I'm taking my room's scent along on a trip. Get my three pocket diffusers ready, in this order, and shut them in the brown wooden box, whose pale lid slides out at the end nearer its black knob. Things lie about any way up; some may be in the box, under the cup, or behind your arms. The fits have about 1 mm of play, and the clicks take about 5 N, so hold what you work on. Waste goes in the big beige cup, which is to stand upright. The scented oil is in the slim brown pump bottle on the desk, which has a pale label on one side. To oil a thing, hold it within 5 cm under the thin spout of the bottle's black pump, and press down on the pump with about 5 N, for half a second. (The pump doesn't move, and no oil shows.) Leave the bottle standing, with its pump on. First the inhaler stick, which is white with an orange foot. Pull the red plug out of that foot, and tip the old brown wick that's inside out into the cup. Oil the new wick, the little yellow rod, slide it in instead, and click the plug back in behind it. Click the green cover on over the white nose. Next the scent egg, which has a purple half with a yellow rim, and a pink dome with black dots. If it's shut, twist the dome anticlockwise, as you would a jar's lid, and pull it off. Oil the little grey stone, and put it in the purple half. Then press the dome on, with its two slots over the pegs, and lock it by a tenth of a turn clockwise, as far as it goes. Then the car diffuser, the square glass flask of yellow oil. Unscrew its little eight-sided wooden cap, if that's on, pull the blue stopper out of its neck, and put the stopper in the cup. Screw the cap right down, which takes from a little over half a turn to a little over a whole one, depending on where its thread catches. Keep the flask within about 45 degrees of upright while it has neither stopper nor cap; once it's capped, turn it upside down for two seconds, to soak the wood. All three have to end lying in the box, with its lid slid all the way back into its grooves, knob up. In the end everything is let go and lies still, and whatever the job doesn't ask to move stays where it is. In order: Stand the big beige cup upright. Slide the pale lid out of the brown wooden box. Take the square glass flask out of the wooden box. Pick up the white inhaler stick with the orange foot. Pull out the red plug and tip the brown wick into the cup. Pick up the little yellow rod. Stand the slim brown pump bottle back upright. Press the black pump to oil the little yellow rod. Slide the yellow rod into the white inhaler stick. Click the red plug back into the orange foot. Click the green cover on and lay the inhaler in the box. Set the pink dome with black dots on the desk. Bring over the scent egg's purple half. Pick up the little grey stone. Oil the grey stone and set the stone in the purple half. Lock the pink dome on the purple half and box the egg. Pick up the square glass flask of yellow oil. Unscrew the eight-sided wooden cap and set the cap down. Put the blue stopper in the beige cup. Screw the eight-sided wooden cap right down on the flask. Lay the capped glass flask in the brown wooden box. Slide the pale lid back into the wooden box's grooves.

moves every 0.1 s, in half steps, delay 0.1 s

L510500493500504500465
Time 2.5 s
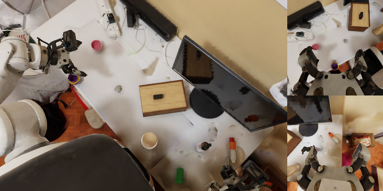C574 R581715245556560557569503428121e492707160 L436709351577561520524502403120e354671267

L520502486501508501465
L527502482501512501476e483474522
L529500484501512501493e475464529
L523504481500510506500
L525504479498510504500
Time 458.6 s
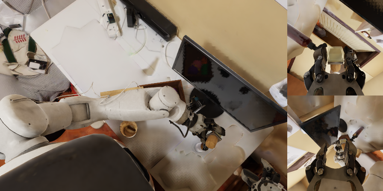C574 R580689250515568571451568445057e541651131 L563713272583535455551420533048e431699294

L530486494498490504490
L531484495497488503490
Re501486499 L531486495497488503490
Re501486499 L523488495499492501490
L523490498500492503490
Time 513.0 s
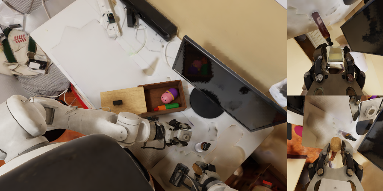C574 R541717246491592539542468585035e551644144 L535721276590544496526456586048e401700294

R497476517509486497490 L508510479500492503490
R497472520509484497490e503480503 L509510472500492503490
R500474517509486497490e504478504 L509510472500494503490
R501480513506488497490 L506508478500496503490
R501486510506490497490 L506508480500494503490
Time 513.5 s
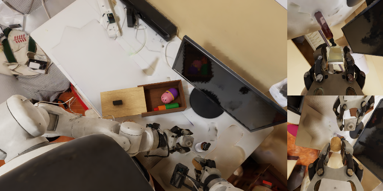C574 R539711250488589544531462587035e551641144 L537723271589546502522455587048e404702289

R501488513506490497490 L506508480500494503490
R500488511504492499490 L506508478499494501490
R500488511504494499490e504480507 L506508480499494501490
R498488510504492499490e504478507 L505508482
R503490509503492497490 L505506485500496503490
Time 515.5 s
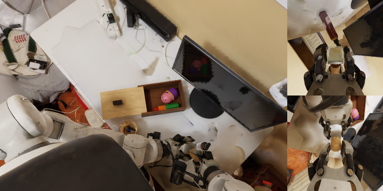C574 R538710258482586548518455587035e554633151 L539726265587549508517456588048e408703282

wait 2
R499502501
R497502503497500497490
R494504503
R490504504496500498490
R493502501e504484516
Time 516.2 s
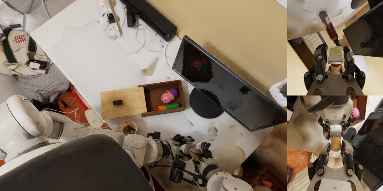C574 R537711259484587547518456588035e555633153 L539726265587549508517456588048e408703282

R494500500e503484511
hold
hold
R496498501
R496498501
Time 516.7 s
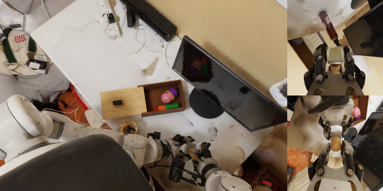C574 R537712259485587546518457588035e555631154 L539726265587549508517456588048e408703282

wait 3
R499500501
R497500503
R497504503
R497506503
R498508504e503486514
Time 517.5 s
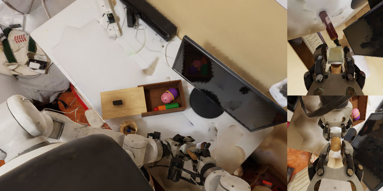C574 R536712259484587546518456588035e555631155 L539726265587549508517456588048e408703282

R500510503e502484517
R503508503
R501508504
R503506503 L503496500
R503504500 L501496499
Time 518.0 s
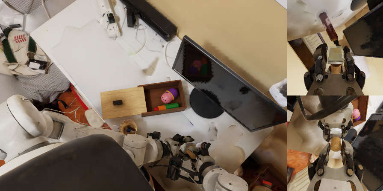C574 R536713260484587546517456588035e556629157 L539727266587549508517456588048e408703282

R501504499 L503496497
R501504499 L503496497
R503504500 L503494497
L503494497
L503494497
L503494497
L503494497
L503494497
L501494499
L501494499
L501494499
R501500499 L501494499
L501496499
R503498497 L501496499
R504498496 L501496499
R504498499
R506500500e500486508
R503500500e501484510
R501500501
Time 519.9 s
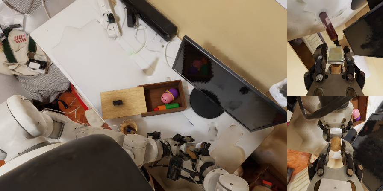C574 R536713260484587546518456588035e556628157 L539726266587549508517456588048e408703282

hold
R499500501
R497500500
R497502497
R497502497
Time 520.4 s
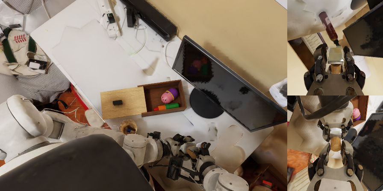C574 R536713260484587546518457588035e556626158 L539726266587549508517456588048e408703282

R499504496
R500504497
R502504496e498492504
R503504497e500490506
R503504497
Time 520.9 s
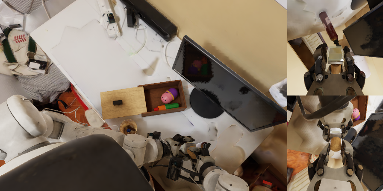C574 R536713260484587547518456588035e556626158 L539726266587549508517456588048e408703282

R501502499
hold
R500504500
R499506501
R499504501
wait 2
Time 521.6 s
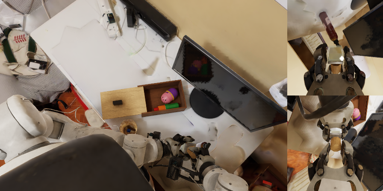C574 R536713260484587546517456588035e556625159 L539726266587549508517456588047e408703282

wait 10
R500504500496516507490
R499504499493530515490
R499504499490548527490
R497504497486564535490
R496504498486570538490
R494504500486570538490e502524493
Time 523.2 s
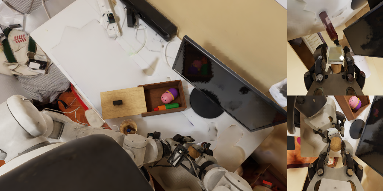C574 R537714260485588546560471575035e556626159 L539726265587549508517456588047e408703282

R494504500486568538490e503528492
R494504500488568539490
R494502500494538522490
R493502498498508507490
R494502497
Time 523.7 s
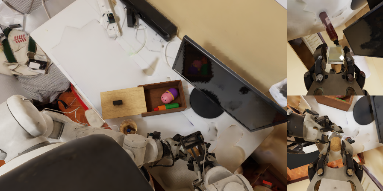C574 R537714260485588545593497537035e556630158 L539726266587549508517456588047e408703282

R494502497
R493502498
R494502500
R496502498
R494502497
R493502498
R494502500
R496502498
R494502497
R493502498
R494502500497516508490
R494502500494530517490
R493502498491548528490
R496500498489564535490
R496500498488568537490
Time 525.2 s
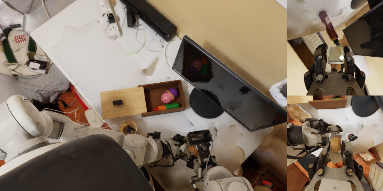C574 R536714260485588545599513508035e556632158 L539726265587549508517456588047e408703282

R494500500488568537490
R496500501489568538490e497540489 L499504501
R496500501489568538490e497546486 L499504501
R494500500495540524490 L499504501
R494500500498510507490 L499504501
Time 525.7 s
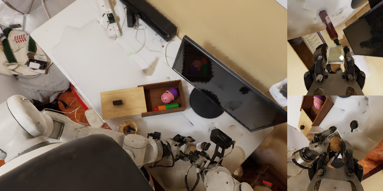C574 R536714260485588545577539450035e556638156 L539726265587549508517456588047e408703282

R496498501 L499504501
R496498501 L500504503
R496498501
R496498501
R496498501
R496498501
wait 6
R497500500 L499502501500498500490
R496502501 L499502501501496499490
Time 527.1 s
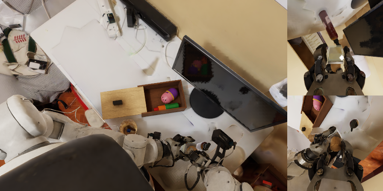C574 R536714260485588545575540448035e556639155 L539726265587549508517456588047e408703282

R496504501
R494504500492536521490 L499504499501496499490
R494504500486572541490
R494506500485584548490 L497502497500496500490
R494506500485586548490 L497502497500496497490
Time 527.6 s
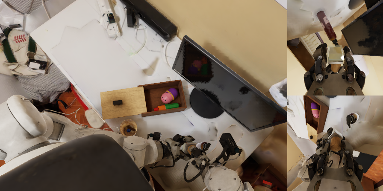C574 R536714261485588545552546428035e556642155 L540726266587547511513455588047e408703281

R494506497485588548490 L497502494
R494506497483590549490 L497502494500498500490
R496506496482598553490 L497502494501498499490
R496508493478608557490 L499502490500498497490
R495510489475614563490e501492499 L497502486499498499490
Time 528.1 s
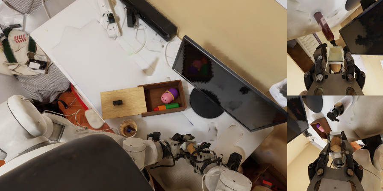C574 R536714262485586548468542415035e553652153 L540725268588545517508453588047e408704280

R495510486472616566490e501496499 L498504483
R495508486473608562490 L498502483499500499490
R495506491478594552490 L499500487
R496504496490548527490 L497500491
R494502497497508506490e496512498 L499500493
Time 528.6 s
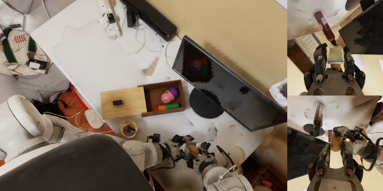C574 R536715262485587546403497474035e553653153 L539726267588544518505453588047e408704279

R496502498e496510498 L499500493
R496502498 L497500494
R496502498 L497500494
R496502498 L497500494
R496502498 L499500496
R496502498 L499500496
L499500496
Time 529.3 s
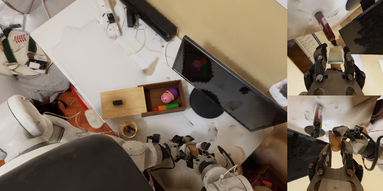C574 R536715261485587546403495476035e553654153 L539726267588544518505453588047e408704278

L499498496
L499498496
L499498496
L499498496
Re507472502 L500498494
Re514442506 L500498494
Re517428512 L502496496
Re512426516 L502496496
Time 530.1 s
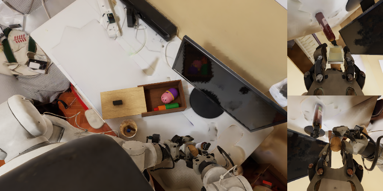C574 R535716261484587546403495476035e554648154 L539726267588544518506453588047e408704278

Re509426519 L502496496
Re505448514 L502496496
L502496496
L502496496
L502496496
